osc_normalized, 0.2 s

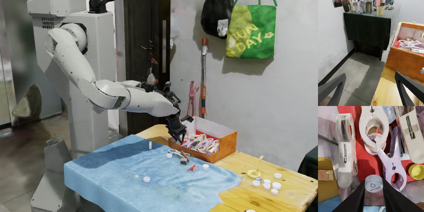R 549 -8 48, 18 24 -95, 80 -60 0, 30. L 450 248 155, 95 2 -32, 1 -100 -1, 90. Camera 1060 -1711 889, -32 88 -34, 94 35 0

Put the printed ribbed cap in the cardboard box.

[0.002, 0.003, -0.029, -0.004, -0.003, -0.002, 0.58, 0.000, 0.000, 0.000, 0.000, 0.000, 0.000, -0.99]
